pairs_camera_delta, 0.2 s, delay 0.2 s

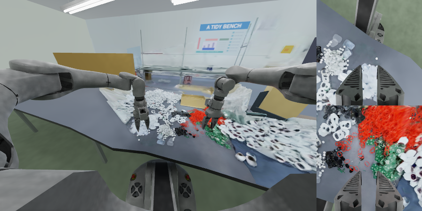R 374 166 688, -1 87 49, 100 -2 6, 59. L -112 169 664, -1 87 50, -94 16 -29, 59. Base. Camera 561, 1 -87 -50

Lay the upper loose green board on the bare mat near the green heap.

R: grip=+1 | L: position x=+0 y=+0 z=+0 rotation rx=+0.0 ry=+0.0 rz=+0.1 grip=+1 | base forward=+19 left=-2 turn_left=+0.8
